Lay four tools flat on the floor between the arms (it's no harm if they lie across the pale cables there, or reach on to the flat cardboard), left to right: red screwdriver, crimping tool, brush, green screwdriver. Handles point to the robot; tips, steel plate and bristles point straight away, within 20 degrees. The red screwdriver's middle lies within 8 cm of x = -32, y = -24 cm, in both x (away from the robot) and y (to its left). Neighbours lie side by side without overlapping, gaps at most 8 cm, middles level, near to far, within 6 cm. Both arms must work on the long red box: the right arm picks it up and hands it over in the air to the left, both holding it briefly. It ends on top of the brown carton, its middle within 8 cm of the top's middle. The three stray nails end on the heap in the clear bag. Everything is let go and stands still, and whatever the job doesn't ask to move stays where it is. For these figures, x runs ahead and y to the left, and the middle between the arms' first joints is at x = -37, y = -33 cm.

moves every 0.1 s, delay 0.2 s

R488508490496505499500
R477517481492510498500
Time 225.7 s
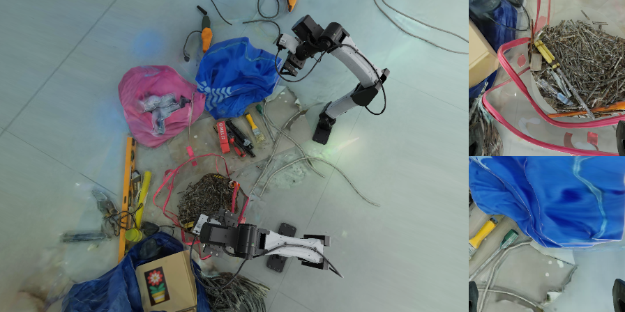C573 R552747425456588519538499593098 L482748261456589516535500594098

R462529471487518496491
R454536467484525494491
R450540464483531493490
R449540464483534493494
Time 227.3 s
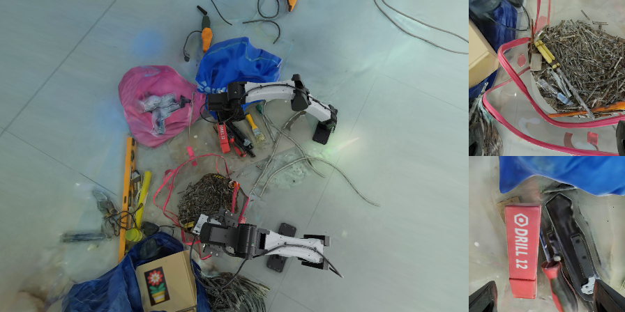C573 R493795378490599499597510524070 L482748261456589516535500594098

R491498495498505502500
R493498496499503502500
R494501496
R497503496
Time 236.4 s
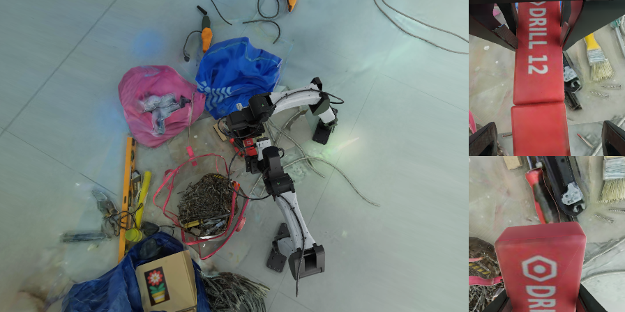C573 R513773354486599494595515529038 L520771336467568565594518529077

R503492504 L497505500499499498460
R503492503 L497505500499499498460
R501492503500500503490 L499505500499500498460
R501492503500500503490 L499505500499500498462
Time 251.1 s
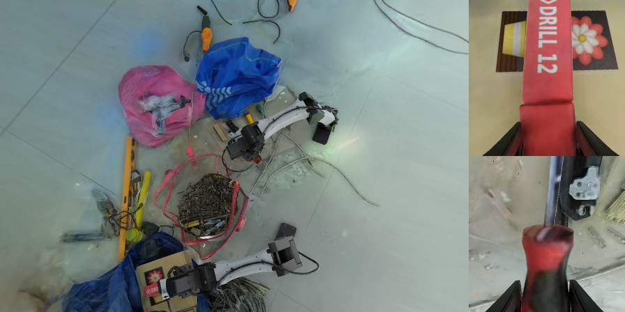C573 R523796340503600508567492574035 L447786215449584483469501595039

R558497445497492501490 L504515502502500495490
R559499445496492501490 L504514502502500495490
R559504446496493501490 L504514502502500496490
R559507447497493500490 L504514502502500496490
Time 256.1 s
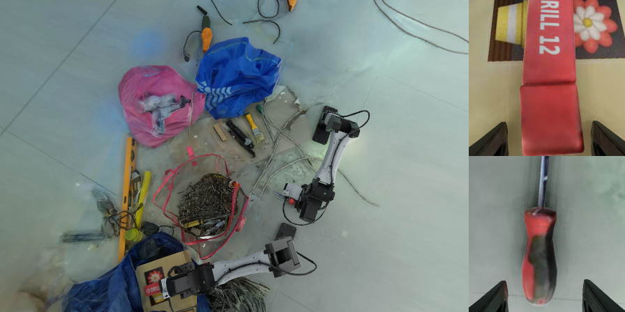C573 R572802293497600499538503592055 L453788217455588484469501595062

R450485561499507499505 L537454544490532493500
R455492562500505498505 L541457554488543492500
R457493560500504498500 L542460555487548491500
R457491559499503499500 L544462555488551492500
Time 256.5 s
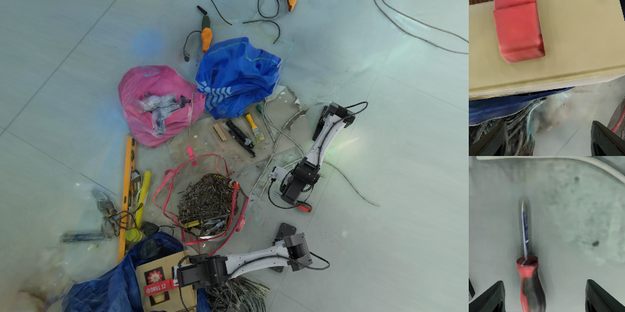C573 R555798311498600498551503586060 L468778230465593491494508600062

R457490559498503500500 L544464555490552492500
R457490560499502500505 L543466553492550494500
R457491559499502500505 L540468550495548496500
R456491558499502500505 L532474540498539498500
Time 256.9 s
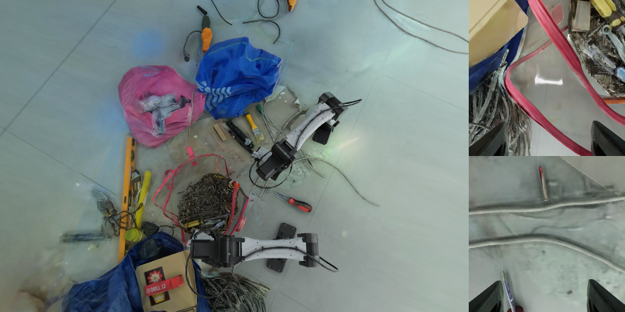C573 R539798331500600499560501580064 L484769249477597498548513587062

R455492557500502500500 L525478532499531499500
R451494555500502500500 L515485520501519500500
R452497556500503499500 L508489511502511501500
R454502553500503499500 L505493505502505502500
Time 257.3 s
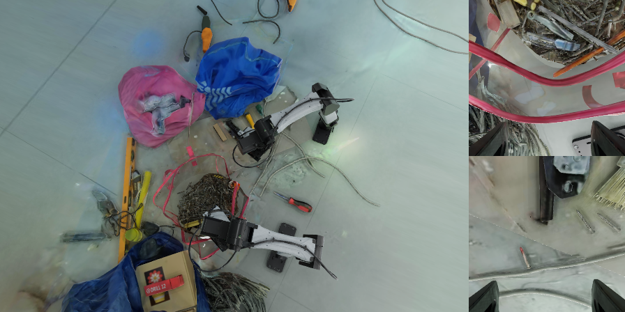C573 R522798353502600499568499574068 L493763260482598502576512564062

R457506550500504500500 L505493504502504501500
R472516532500503501500 L505493504502503501500
R486524516500503501500 L504493504502502501500
R495516505 L504493504502502501500
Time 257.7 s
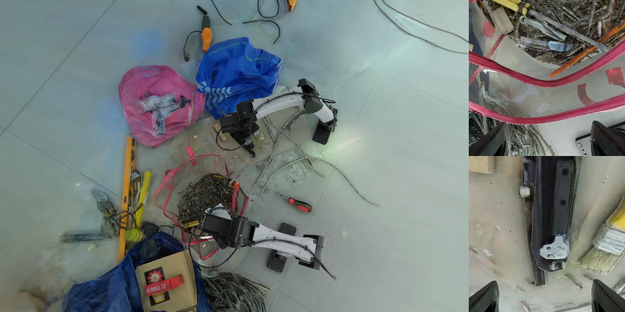C573 R511801367504600499573497568068 L493763260482598502577513562062

R503510503 L505493504502502501500
R502504502 L504493504502502501500
R501502501 L504493504502502501500
R501502501 L504493504502502501500
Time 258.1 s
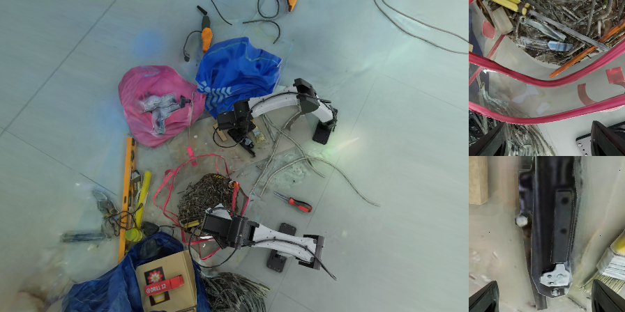C573 R509805368503600499574499567068 L493763260482598502578513562062

R501502501 L504493504502502501500
R501502501 L504493504502502501500
R501502501 L503495504
R502502501 L503496503
R501502501 L502497501
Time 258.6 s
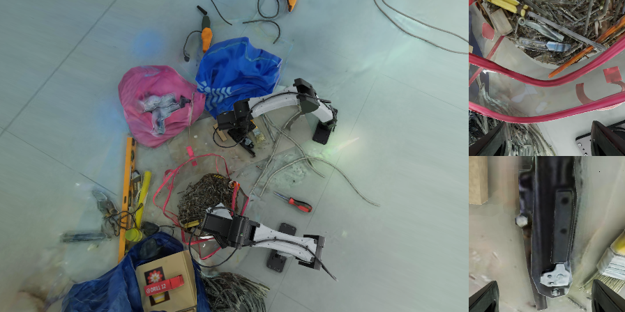C573 R509805368503600499574499567068 L493762261482598503578512561062

L502498501
L501498500
L502498500
L501498500
L501498500
L501498500
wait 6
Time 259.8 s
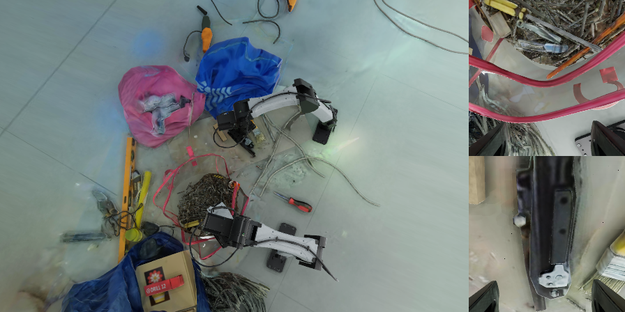C573 R510806368503600499574498568068 L494761261481598504579512561062

hold
R501502501
R502505501
R503507501
R503506501
R503505501
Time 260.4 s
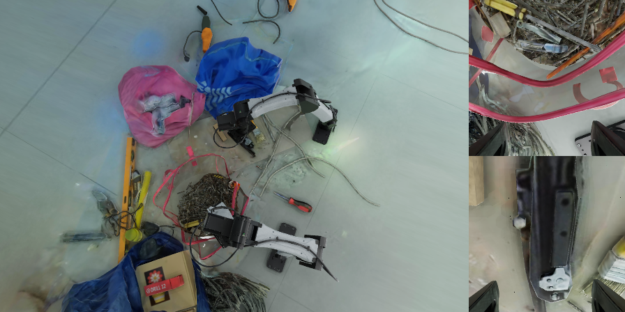C573 R510808368504600499574498568068 L494761261481598504579512561062

R503504501
R503504501
R502503501
R502502501500500502500
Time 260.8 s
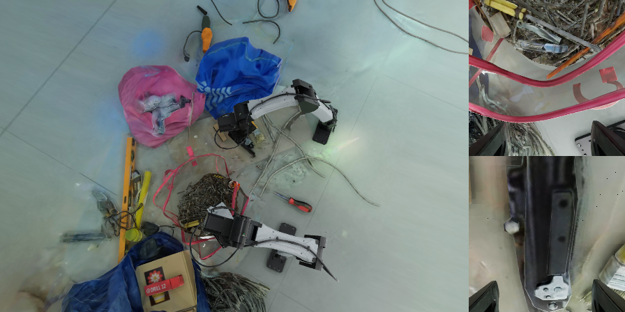C573 R511811368504600499574497568068 L494761261481598504579512561062

R502502501
R502501501
R501498501
R500498501
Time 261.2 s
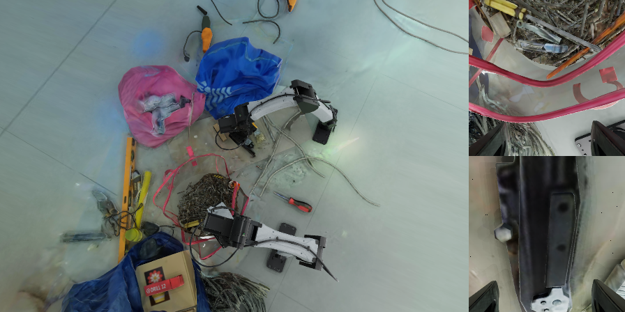C573 R511814369504600499574497568068 L494761261481598504579512561062

R500499501
R500499501
R501500501
R500500501
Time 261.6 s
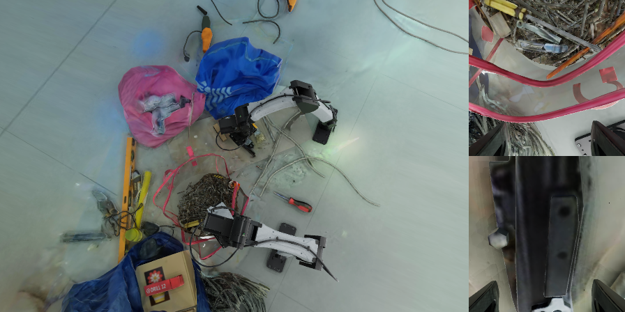C573 R511816369504600499573498568068 L494761261481598504579512561062

R500500501
R500501501
R500503501
R500502501
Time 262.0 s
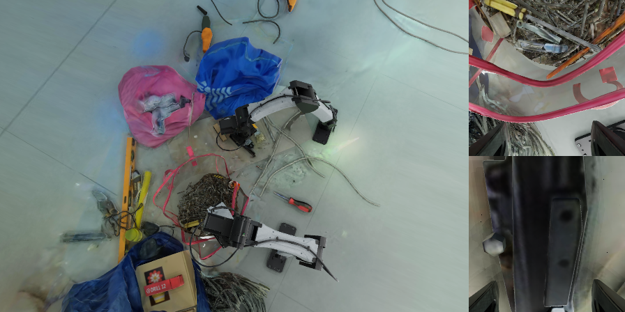C573 R511818369503600499573498568068 L494761261481598504579512561062

R500504501
R501506501
R502506501
R500500500
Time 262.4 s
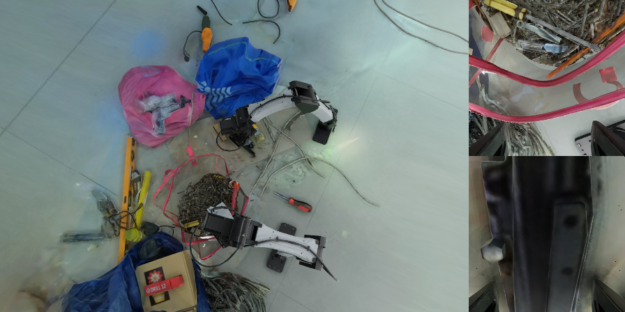C573 R511819369502600499573499568068 L494761261481598504579512561062

R500500500500500500500
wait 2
R500501500
R500502500
R500502500500500500460
R500502500500500500460
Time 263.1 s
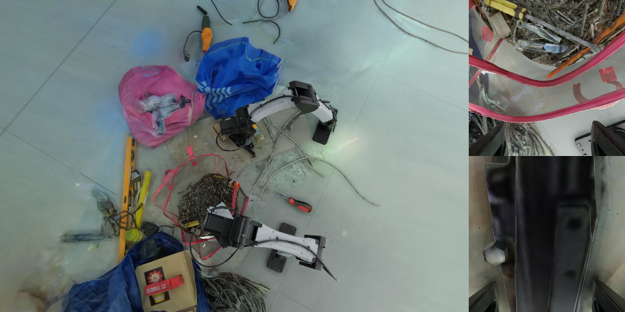C573 R511819368501600499573500568068 L494761261481598504579512561062

R501502500500500499460
R502502500500500499460
R502502500500500499460
R502502500500500499460
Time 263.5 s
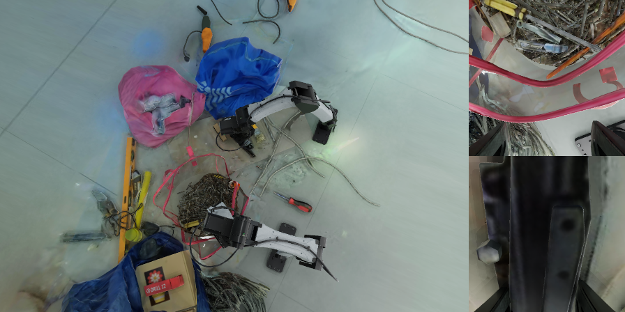C573 R510819368501600499573500568045 L494761261481598504579512561062

R502485500
R502468500
R499449500
R487434498499500506490
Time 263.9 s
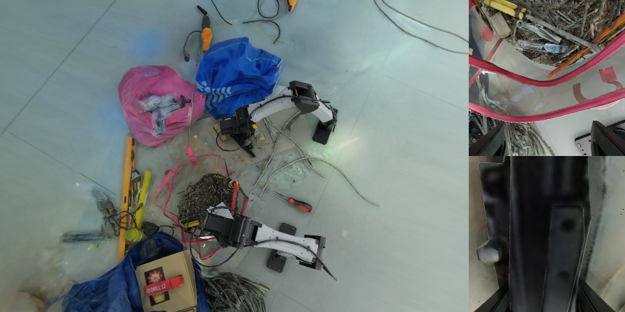C573 R514819369506600500573495568045 L494761261481598504579512561062

R481444497498500510490
R483461497498500510490
R490473498499500508490
R491475498499501507490
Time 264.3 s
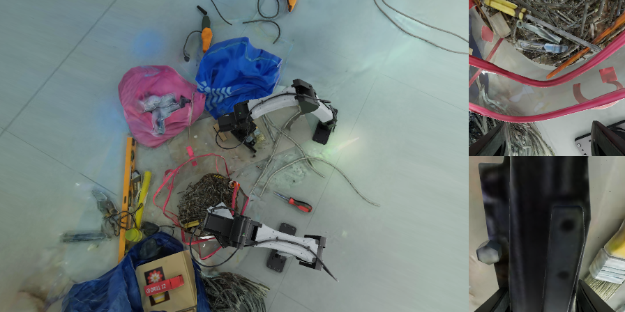C573 R512809369507600500573495568045 L494761261481598504579512561062

R491475498499501507490
R491474498499500508490
R490475498499500508490
R490475498499500508490
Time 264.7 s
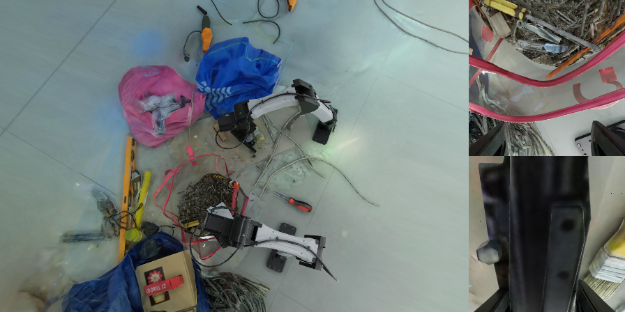C573 R513808369508600500573494568045 L494761261481598504579512561062

R490475498499501508490
R490475498499501508490
R491475498499500508490
R490475498499500508490
R491475498499500508490
R491475498499501508490
R491475498499501508490
R491475498499500507490
R491475498499500507490
R490475498499500508490
R490475498499501508490
R491475498499501508490
R491475498499500508490
R491475498499500508490
R491475498499500507490
R491475498499501507490
R490475498499501508490
R498473490498487508490
R507471482498472507490
R519468473497455507490
R527465464496442507490
R529463461496435508490
R528465461495432508490
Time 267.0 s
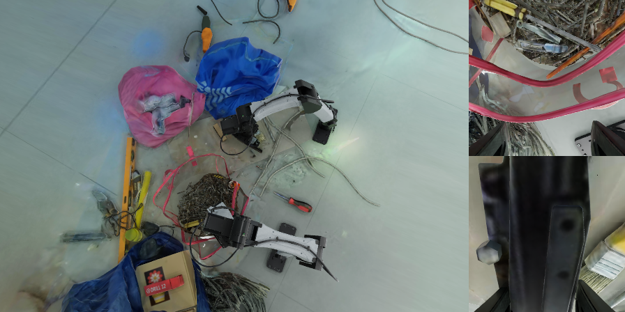C573 R521806362509600501538495592045 L494761261481598504579512561062

R530468462495431507490
R530471462495430506490
R531474462495429505490
R532476461495429505490
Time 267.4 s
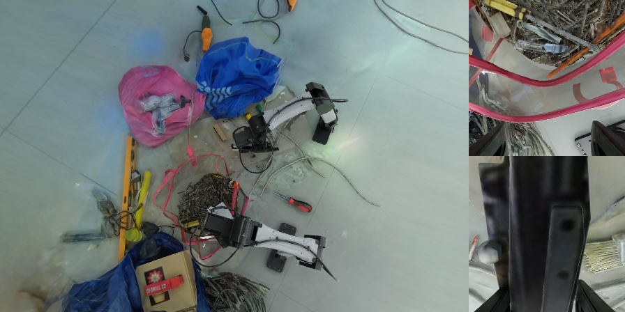C573 R530803352508600503479499598045 L494761261481598504579512561062

R533479461494429505490
R534481462494430505490
R534483461494430505490
R534485461494430504490
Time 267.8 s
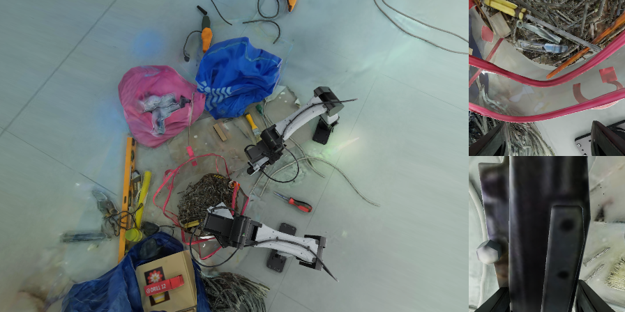C573 R541803340508600505420503559045 L494761261481598504579512561062

R534489461494430504490
R534492461494430503490
R535493461494430503490
R536494460494430502490
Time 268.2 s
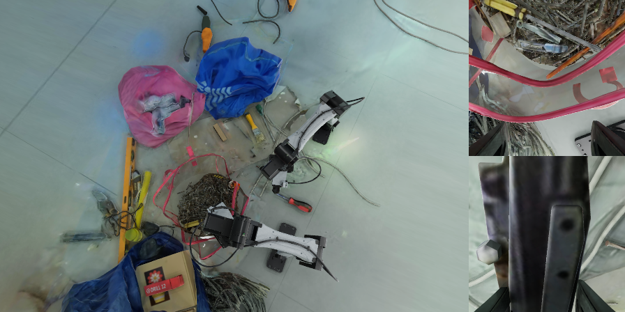C573 R553805328505600507400505492045 L494761261481598504579512561062

R535500462494432501490
R534507465495434500490
R524520475497448500490
R517530485499460499490
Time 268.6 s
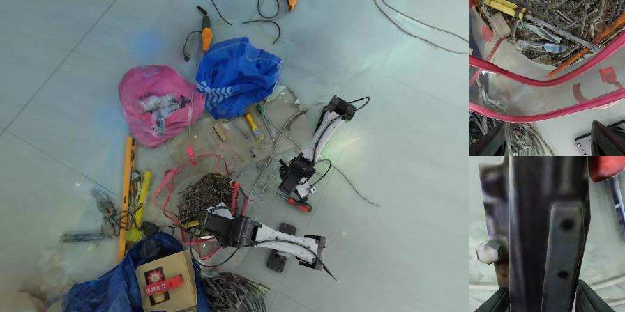C573 R565808313500600504434502425045 L494761261481598504579512561062

R510530494499473499490
R506525498499482499490
R503510498498489500490
R502500497498494500490
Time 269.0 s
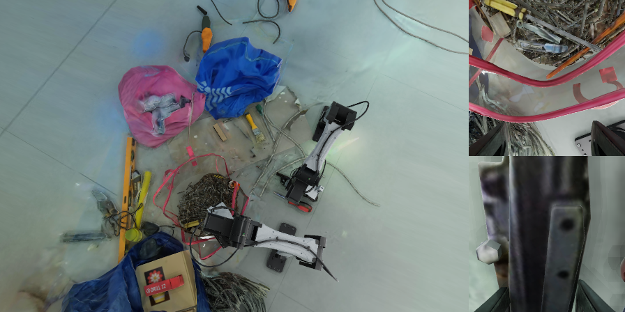C573 R567820312500600504456504410045 L494761261481598504579512561062

R503498497498496500490
R503498497
R503498498
R503498498
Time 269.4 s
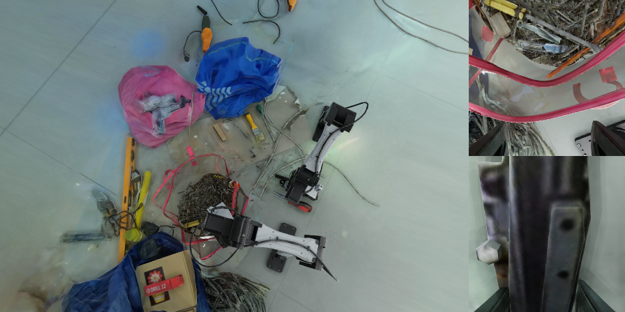C573 R567820311499600504460503408045 L494761261481598504579512561062

R504498498
R504498498
R504498498499499499522
R504498498499499499522
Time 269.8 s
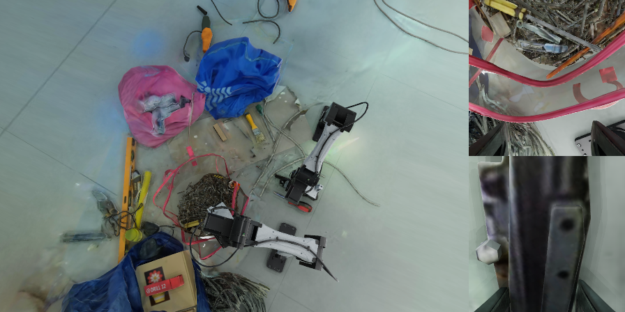C573 R567820311499600504460503408045 L494761261481598504579512561062

R504498498499499499519
R504498498
R503498498
R504498498
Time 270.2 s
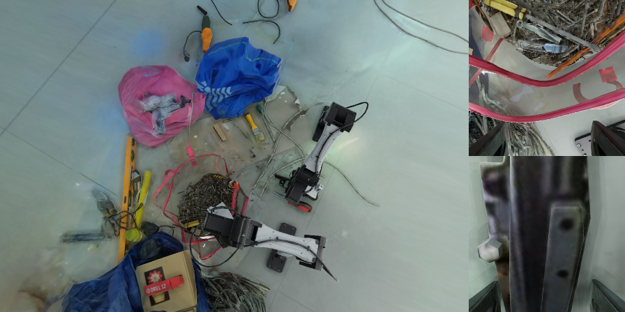C573 R567820311499600504461503408065 L494761261481598504579512561062

R504498498
R503498498
R503487496496500501500
R502475495493500502500
R501465494491500504500
R501457493489500505500
R499448497491504503500
R499442504495509501500
R487451514495529500500
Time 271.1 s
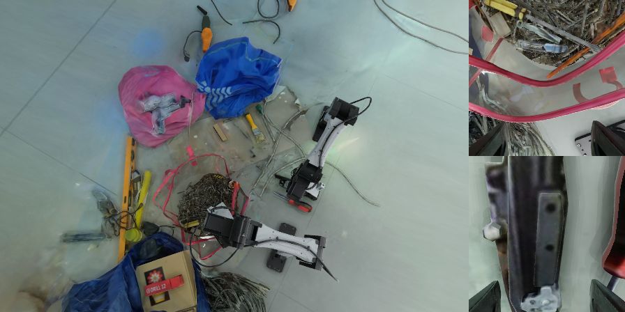C573 R567811311496600498461496408065 L494761261481598504579512561062

R474461523493548502500
R468474537495562500500
R470482543496568499500
R474488547498571499496
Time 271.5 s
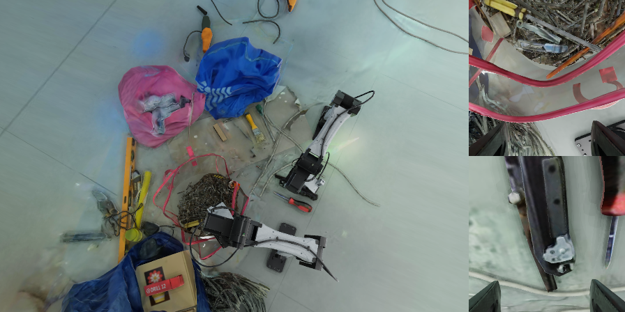C573 R561801319495600498431495428065 L494761261481598504579512561062

R476490549499572499500
R475489549499573500495
R474489549499573502500
R474489549499573503500
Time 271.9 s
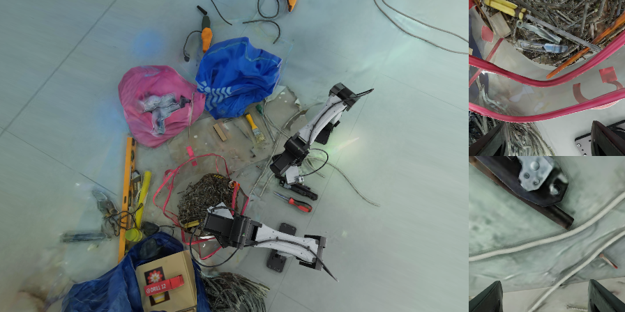C573 R552800335497600502401497490061 L494761261481598504579512561062

R474490549499573503500
R474490550500573504500
R474490549500573505500
R473489548500572506495
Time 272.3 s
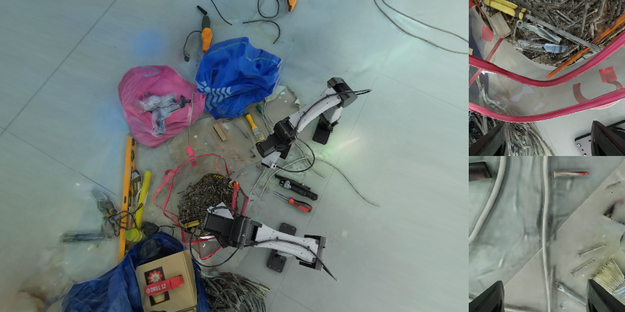C573 R543800352498600504419497559060 L494761261481598504579512561062

R471489548500572507495
R468489548501572508500
R466489547501573509500
R468492546501573510500
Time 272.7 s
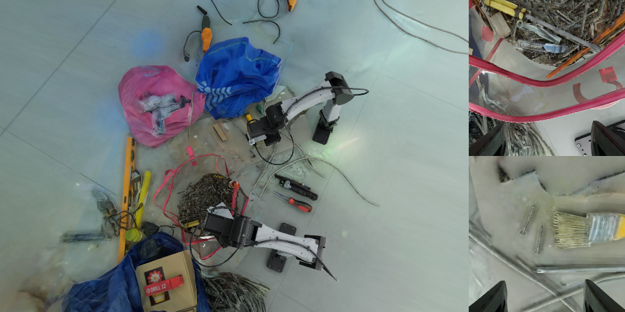C573 R535799368498600506479493597056 L494761261481598504579512561062

R470493544501573510500
R476501534501571510500
R481508524500570511500
R487512513500561510500
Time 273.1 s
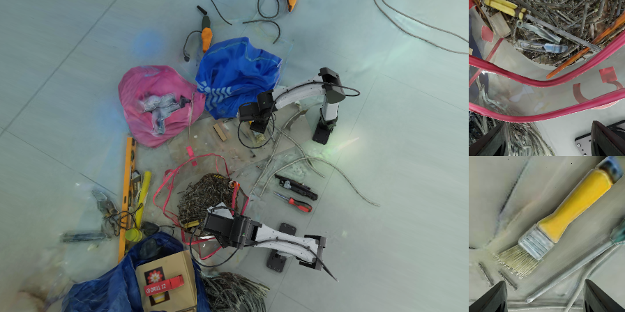C573 R527801382499600509548492587056 L494761261481598504579512561062

R494514508499553508500
R501512506500536504500
R502506505500522502500
R500500505501512502500
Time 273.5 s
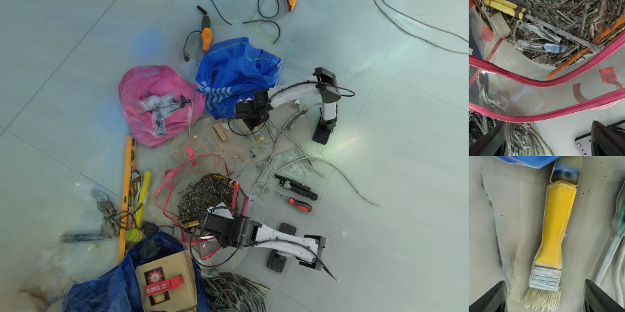C573 R524806383496599510586499551056 L494761261481598504579512561062

R499498505501508502500
R499498505501505501500
R500498505502504501500
R500498505502504501500
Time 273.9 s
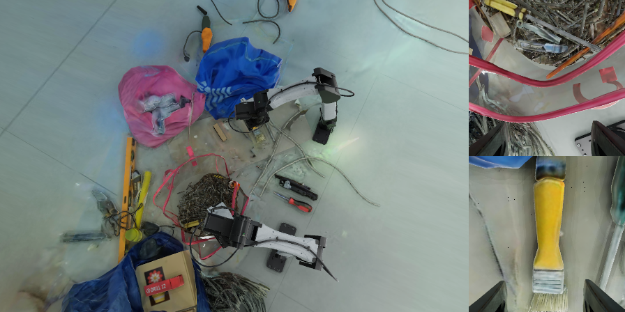C573 R524806383496599510589499546056 L494761261481598504579512561062

R500498505502504501500
R500498505501503501500
R500498505501503501500
R500498505502503501500
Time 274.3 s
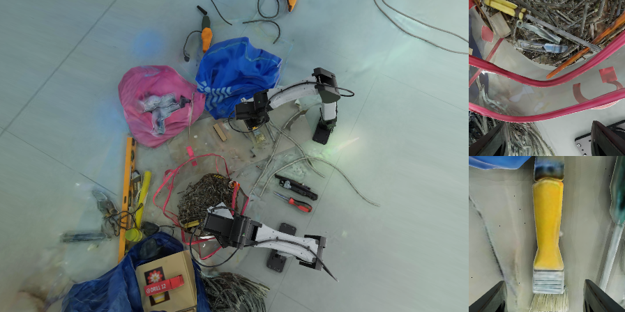C573 R524806383496599510589499545056 L494761261481598504579512561062

R500498505501503501500
R500498505501503501500
R500498505501503501500
R499498504501503501500
R499498504501503501500
R499498504
R499498504
R499498504
R499498503
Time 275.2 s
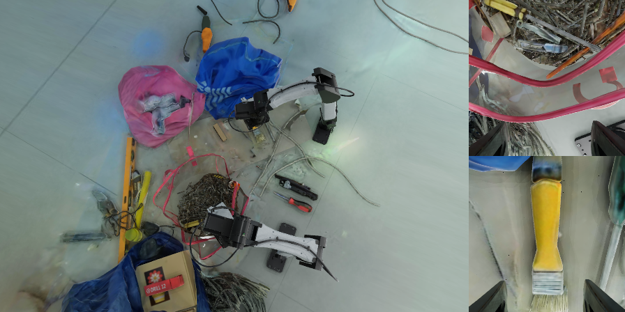C573 R524806384496599510590499544056 L494761261481598504579512561062

R499498503
R499498503
R499498502
R500498502
R499498502
R500498502
R500501502501500501495
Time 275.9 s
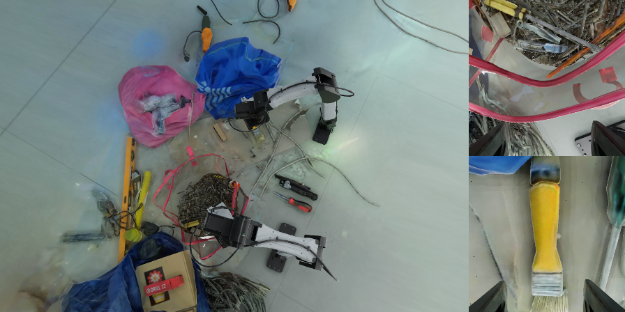C573 R524806384496599510590499543056 L494761261481598504579512561062

R501504502501500501495
R502505501
R502505501
R501505501
R501505501501499500500
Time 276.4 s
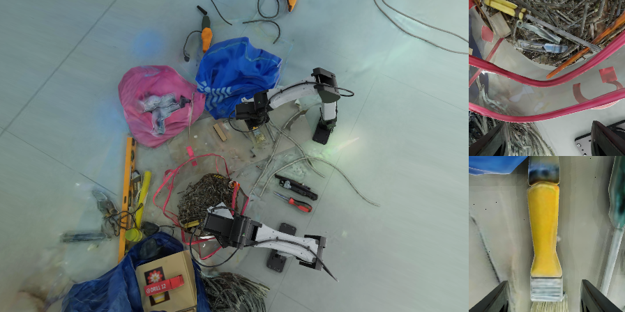C573 R524808384495599511590500543052 L494761261481598504579512561062

R502505501
R502507501
R502507501
R502507500
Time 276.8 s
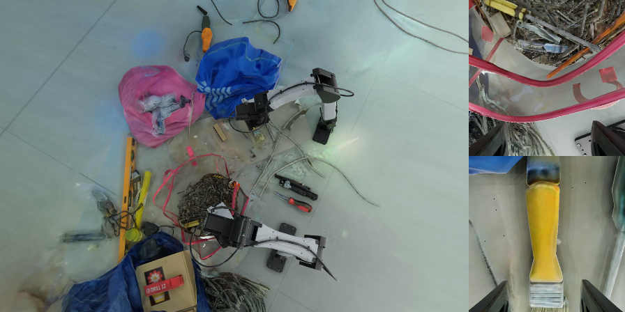C573 R525810384495599511590500543052 L494761261481598504579512561062

R502508500502498500500
R503508500
R503508500
R502508499
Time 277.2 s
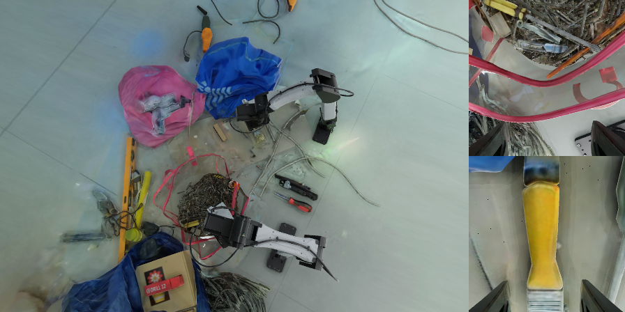C573 R525813384494599511590500543052 L494761261481598504579512561062

R501508499
R502509499
R502510498
R502509499
